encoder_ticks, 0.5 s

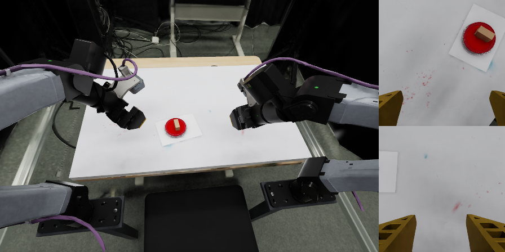R joints 45 62 41 -41 18 25, 215 -166 126, 53 10 -84, 25 -97 4, 51. L joints -17 72 48 -40 18 28, 260 179 127, 32 -41 -85, -76 -65 3, 93. Camera -110 62 583, 55 -10 -83, -11 -99 5
2562,2749,2512,1581,2253,2338,51,1858,2862,2592,1594,2247,2369,93

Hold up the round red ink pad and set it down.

2806,3079,2440,2022,2457,2534,30,1721,3183,2578,1927,2424,2583,93
